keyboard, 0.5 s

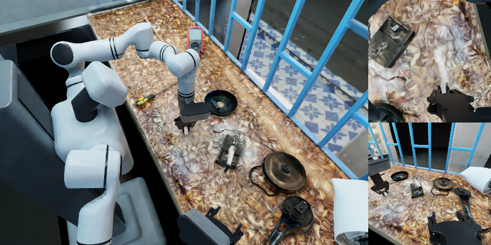R 112 616 149, 53 60 60, 76 -2 -65, 62. L 6 740 529, 1 100 0, -98 0 -20, 18. Camera 754, 0 80 60, 100 0 0

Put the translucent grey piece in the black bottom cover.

L> d22 r29 w29 q5 l3 x13
